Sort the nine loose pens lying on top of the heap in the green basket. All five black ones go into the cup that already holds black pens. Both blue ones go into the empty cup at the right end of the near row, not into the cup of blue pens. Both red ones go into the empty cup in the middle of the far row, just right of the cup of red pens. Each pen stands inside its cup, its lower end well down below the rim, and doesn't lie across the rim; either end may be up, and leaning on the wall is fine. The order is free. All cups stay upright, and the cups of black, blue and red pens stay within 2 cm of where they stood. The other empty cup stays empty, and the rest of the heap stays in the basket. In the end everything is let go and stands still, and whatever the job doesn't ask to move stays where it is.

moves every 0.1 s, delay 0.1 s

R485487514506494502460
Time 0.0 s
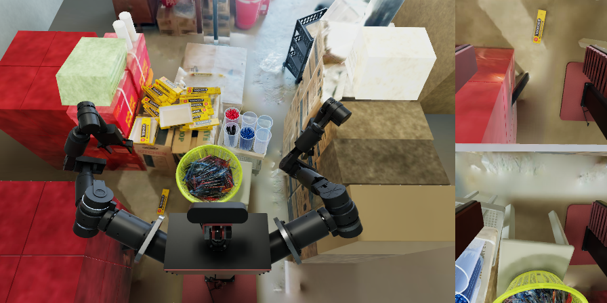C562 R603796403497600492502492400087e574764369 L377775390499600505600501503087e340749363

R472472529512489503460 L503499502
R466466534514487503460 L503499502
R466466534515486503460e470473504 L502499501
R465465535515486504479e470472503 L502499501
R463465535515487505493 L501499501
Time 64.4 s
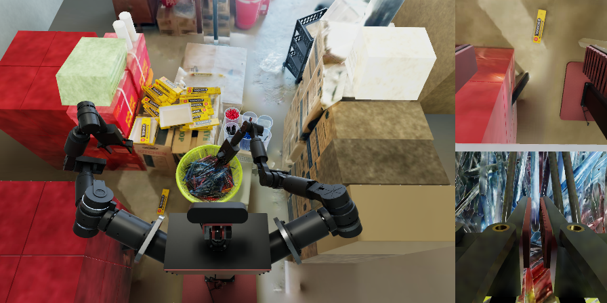C562 R487853406456586476452500588007e551766352 L377775390499600504600501503087e340749363

hold
hold
R490485494497499504494
R480470488494499509494
R501466500499500500494
R527468516506501489494e506503501
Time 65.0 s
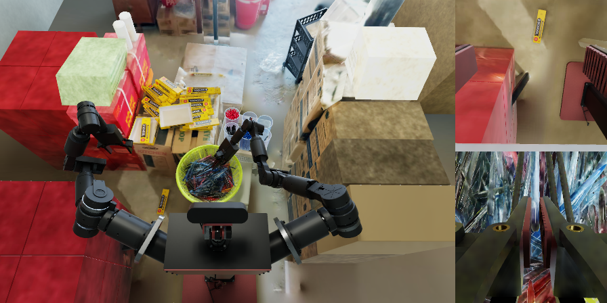C562 R485847404452583472452502587007e550765353 L377775390499600505600501503087e340749363

R535469521509500485495e511503505
R537469522510499484495
R539469522509500483495
R538468522509501483495
R537468523509501484495e513491518
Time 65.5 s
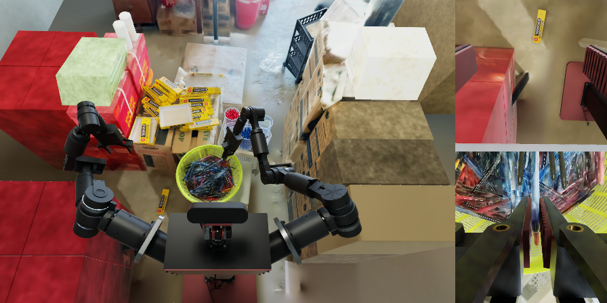C562 R502831414476596485453503588007e552763356 L377775390499600505600501503087e340749363

R537468523509500484495e516490520
R540468523509500483495
R539467522509501483495
R537468522509500484495
R538467522509500484495
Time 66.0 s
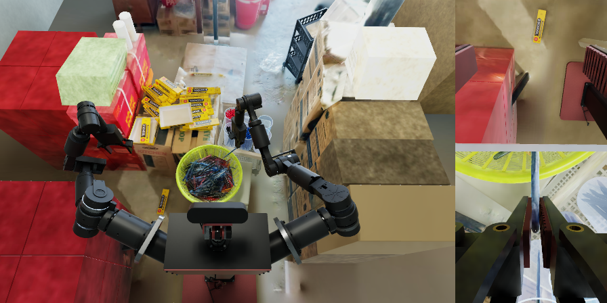C562 R522815425506600500455503589007e556756364 L377775390499600505600501503087e340749363

R538467522509501484495e509483516
R538467522509501484495e510482515
R539467522509501483495
R538466522509501483495
R537467521508501484495
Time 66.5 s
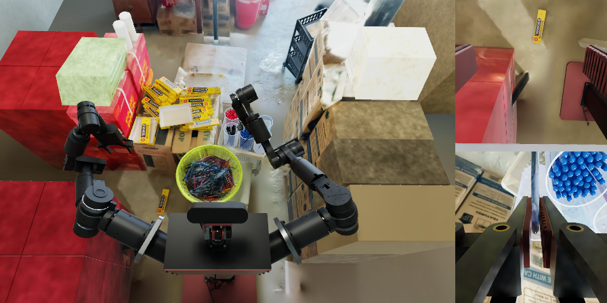C562 R541798436534593515456501590007e559749370 L377775390499600505600501503087e340749363

R538467521508501484495
R538467521509501484494
R538466521509501484495
R523480513505501490495
R508493504502501497495
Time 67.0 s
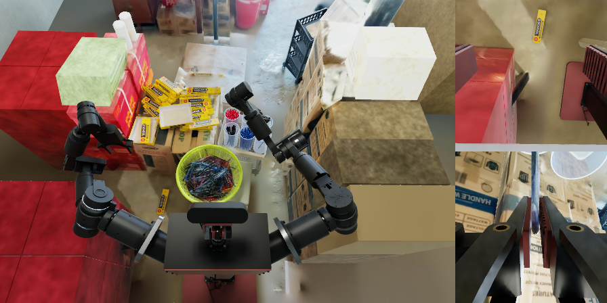C562 R559782446558577527458500591007e562743374 L377775390499600505600501503087e340749363

hold
hold
hold
hold
R500513502e499505498
R500544506500500499495e499517492
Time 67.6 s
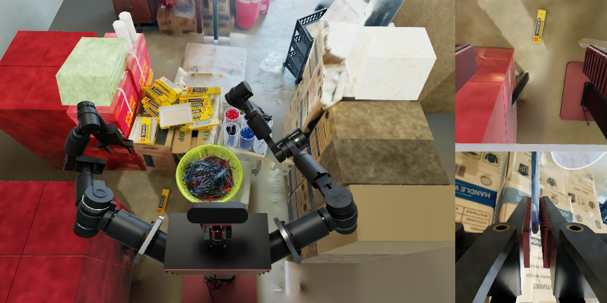C562 R561782447559576527458500591007e563744374 L377775390499600505600501503087e340749363

R500580506e499530485
R500601499e500537480
R501598492e501535480
R501566490e501523486
R501529494e501511493
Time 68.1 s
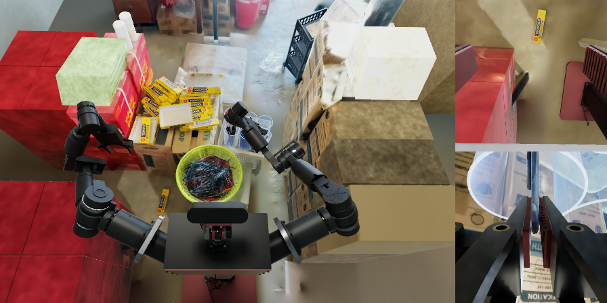C562 R561821447560575527459500591007e563756367 L377775390499600505600501503087e340749363

R500506498
hold
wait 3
R500500500500500501514
R500500500500500501512
R500500500500500500510
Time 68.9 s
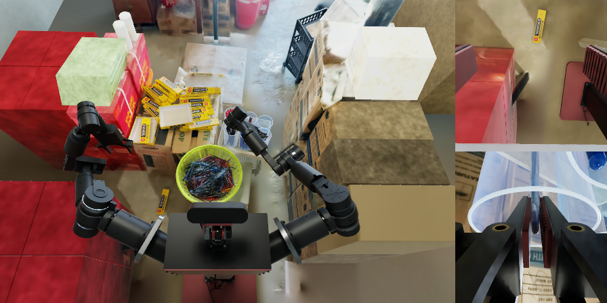C562 R561825447560576527459500591012e563759366 L377775390499600505600501503087e340749363

hold
hold
hold
hold
R500478500
R500455500
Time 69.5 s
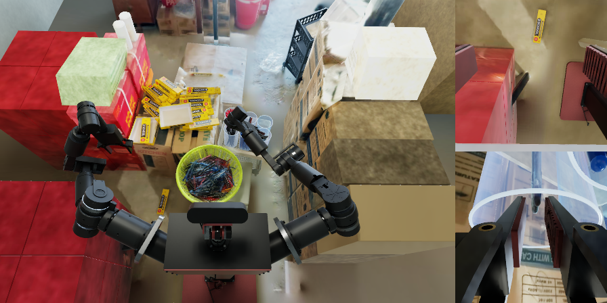C562 R561824446560576527458501591017e563758366 L377775390499600505600501503087e340749363

R487449494497500508500
R474452485494500515500
R470453483493501518500
R469453483493501518500
R470453482493501517500
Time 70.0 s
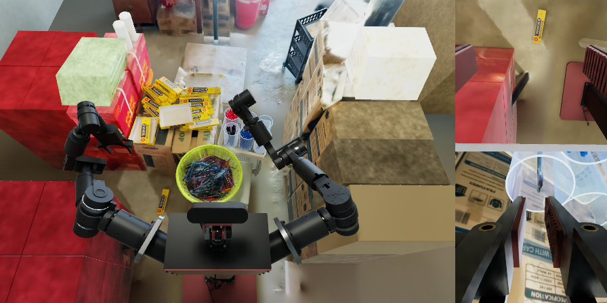C562 R551800440543588519458501591017e563751371 L377775390499600505600501503087e340749363

R469452482493500518500
R481471490496500511500
R495492498499500503500
hold
hold
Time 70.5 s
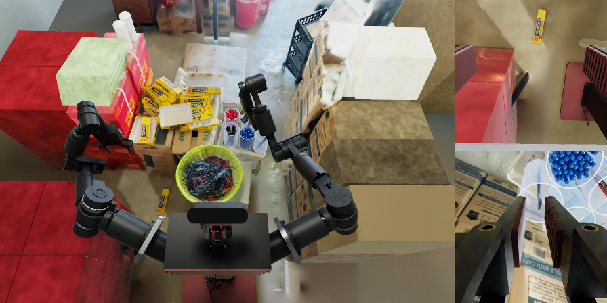C562 R542785435526596512459500591017e561744374 L377775390499600505600501503087e340749363

hold
R496508499499499501500e500503499
R484529494495496506500e500512495
R467556485490493512500e501525489
R452577474487491518500e502536483
R441588462484492523500e504543477
R434589452482495528500e505546473
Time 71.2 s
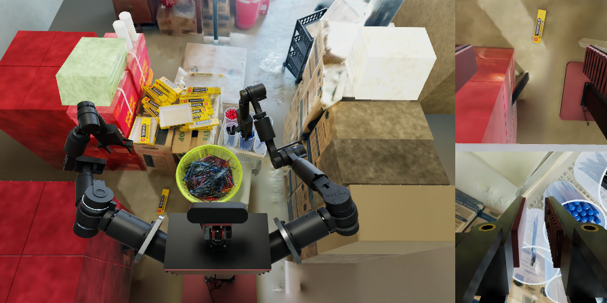C562 R526810428505600500449503586017e562754369 L377775390499600505600501503087e340749363

R431581446482500530500e507547468
R435567447483505530500e507544466
R443550455486508527500e507538466
R454537464487511523500e507532469
R468525476490510517500e505522476
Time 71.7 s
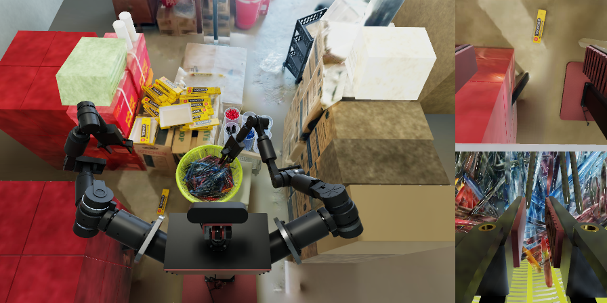C562 R493843404455586476452500588017e565774354 L377775390499600505600501503087e340749363

R483515486494506510500e503513484
R494505494498503504500e501506493
R499501499
hold
hold
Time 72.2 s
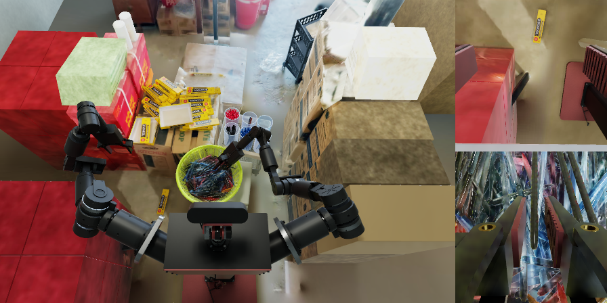C562 R487849399442578474459500591017e566780348 L377775390499600505600501503087e340749363

hold
R504506501501500498500e500499501
R513515504502500494500e499500500
R515517505502500493500e499499500
R507509503501500497500e499499501
R501502501
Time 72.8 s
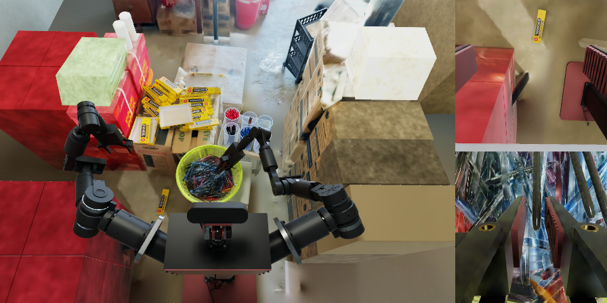C562 R491853400447581475459501591017e566780348 L377775390499600505600501503087e340749363

hold
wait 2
R501501501500500499491
R501501501500500499491
R500500500500500500495
hold
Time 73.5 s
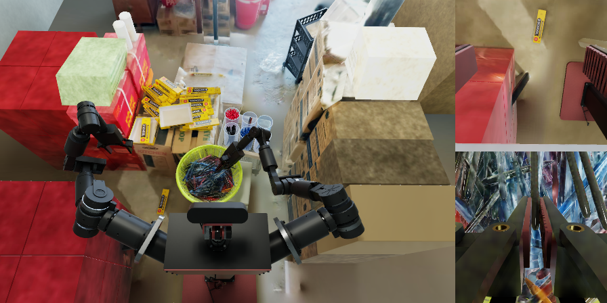C562 R490853401447582476459501591007e566779348 L377775390499600505600501503087e340749363

hold
hold
R490486495499499505494
R479471490497498510494
R490465505503496502494
R506466522509495491494e505487520
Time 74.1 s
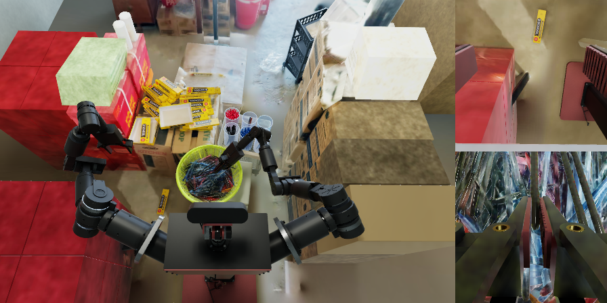C562 R487847399443578473457500590007e565779348 L377775390499600505600501503087e340749363

R512466530513495487494e507482526
R515467530513494487494
R514466530513494487494
R513465530513494487494
R514465530513494486494
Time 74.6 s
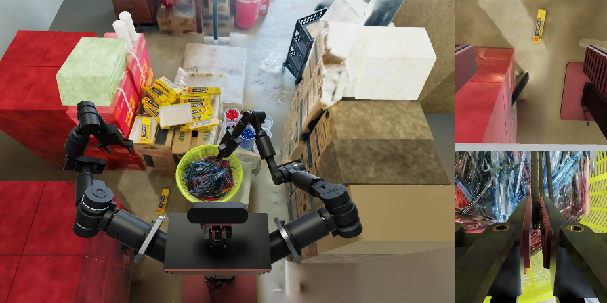C562 R493830412464592486448493585007e565769359 L377775390499600505600501503087e340749363

R513466529512495487494
R513465529512495487494e496469520
R513464530513495487494e496468519
R514465530513494486494
R513466529512494487494
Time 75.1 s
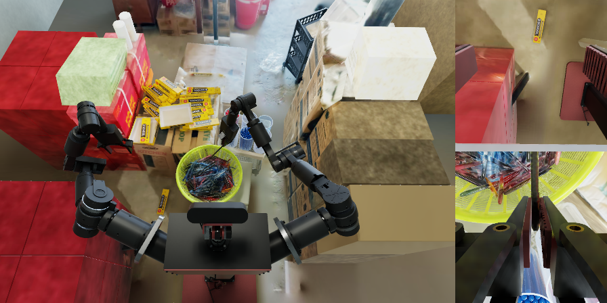C562 R500813427489599505438489577007e561753368 L377775390499600505600501503087e340749363

R513464529512495487494
R514464529513495486494
R513465528512495487494
R513465529512495487494
R513465529513494486495
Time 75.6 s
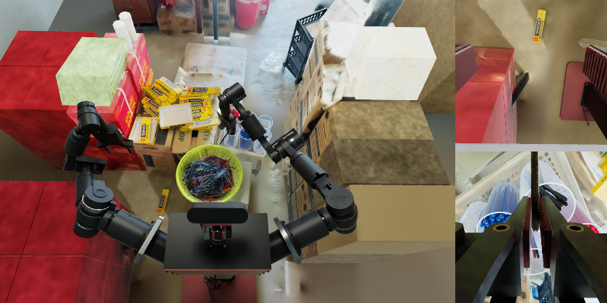C562 R508796442512596526428490569007e557739372 L377775390499600505600501503087e340749363

R513465528512494487495
R513465528512495487494
R513465529513495487494
R507479517508497492495
R501494504
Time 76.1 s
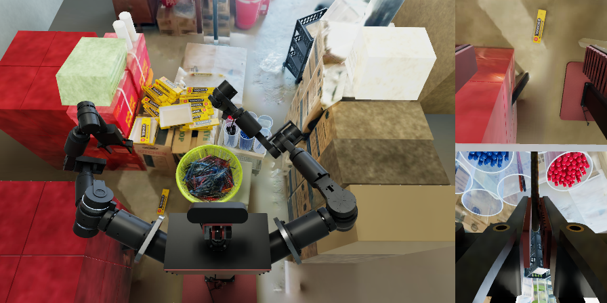C562 R516780456530583547420494560007e554730373 L377775390499600505600501503087e340749363

hold
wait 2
R497512502e498503498
R493544507e494512493
R490581507e489523486
R492600501e487528482
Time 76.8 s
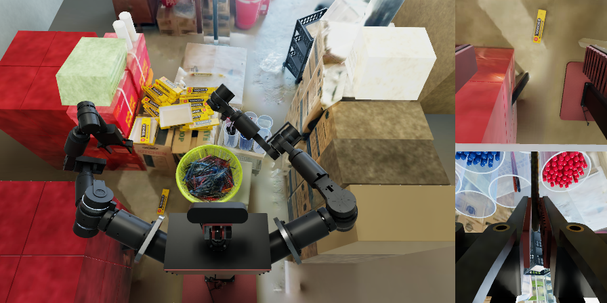C562 R514790459530582549420493560007e552732371 L377775390499600505600501503087e340749363

R494599493e487525482
R497569490e491516487
R498530493e495506493
R499506498
hold
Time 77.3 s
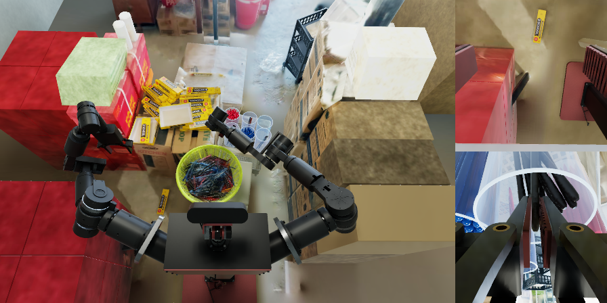C562 R512824457531582548420495560007e548741365 L377775390499600505600501503087e340749363

hold
hold
hold
R500500500500500500514
R500500500500500500512
R500500500500500500510
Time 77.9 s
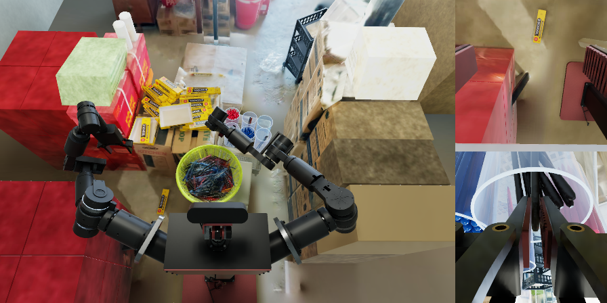C562 R512823457530582549420494560011e548741365 L377775390499600505600501503087e340749363

hold
hold
hold
hold
R500478500
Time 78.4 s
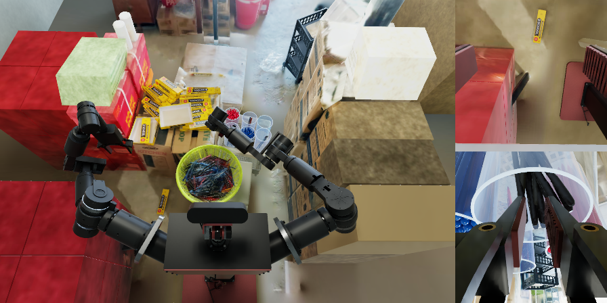C562 R512823457530582549420494560017e549741365 L377775390499600505600501503087e340749363

R500455500
R491449489494502506500
R483453477489504511500
R487471485493503508500
R496490496498501502500
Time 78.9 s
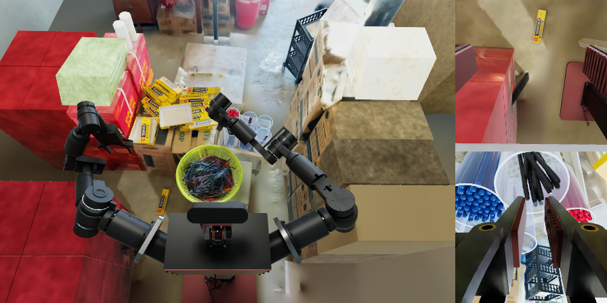C562 R508804451525588540422493562017e550735369 L377775390499600505600501503087e340749363

hold
hold
hold
hold
R496507495498500502500e501504499
R485526481492500507500e499512496
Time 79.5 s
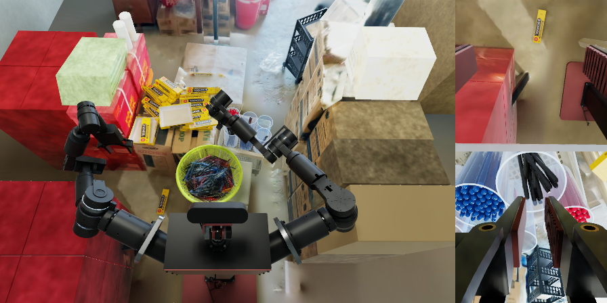C562 R508803451524589538423494563017e550735369 L377775390499600505600501503087e340749363

R473549461484502513500e498522492
R463563444478504518500e496529488
R457569433474506522500e497534484
R456565430473509524500e498536482
R460555435474511523500e499534482
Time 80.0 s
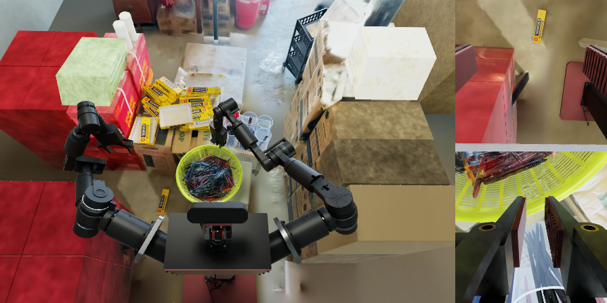C562 R491829427497600506429494570017e549746364 L377775390499600505600501503087e340749363

R467544445477511519500e499528483
R477531459483510514500e500521487
R486518474489507509500e501516490
R494507490496503504500e500507496
R498502498
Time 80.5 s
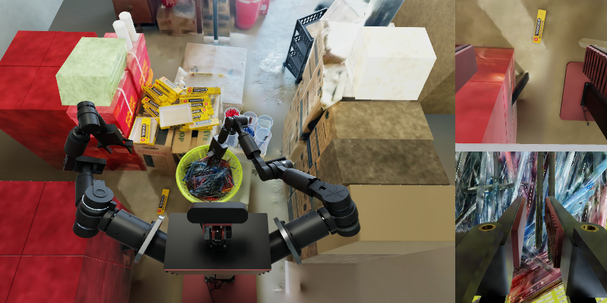C562 R479846406470593479442500581017e549757357 L377775390499600505600501503087e340749363

hold
hold
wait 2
R503505502501500499500e499500499
R509514507504500496500e497502496
R511515507505500495500e497503495
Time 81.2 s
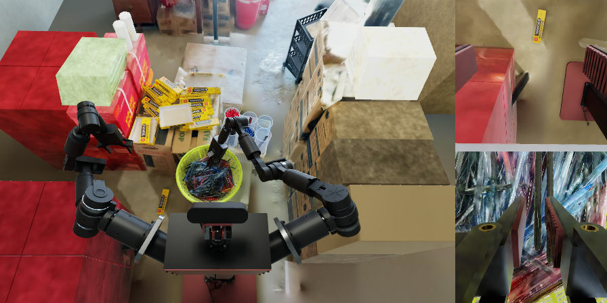C562 R479848406471594480442499581017e548758357 L377775390499600505600501503087e340749363

R506508503502500497500e498502497
R501503501
hold
hold
hold
